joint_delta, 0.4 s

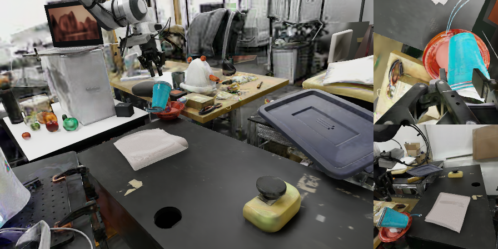R joints 9 34 30 -91 -30 122 16, 607 355 233, 13 -9 -99, -52 84 -14, 39. Camera 224 -651 477, 41 81 -43, 87 -49 -9

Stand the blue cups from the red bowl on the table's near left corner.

R493638522700553449354501
